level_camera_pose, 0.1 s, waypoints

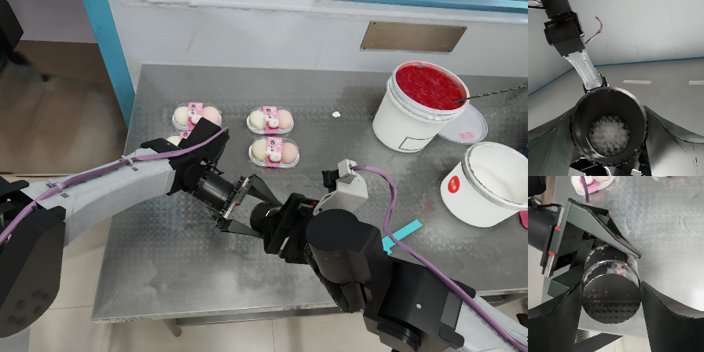R 78 480 238, -33 44 84, 89 44 12, 54. L 68 512 255, 87 36 -34, 45 -28 85, 59. Camera 698, 9 82 57, 99 -11 0
R520620309467544584589544512054 L517628314587536466545472585059

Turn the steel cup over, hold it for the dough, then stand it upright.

R520620310469545584590542511087 L517626313587534465545470584040
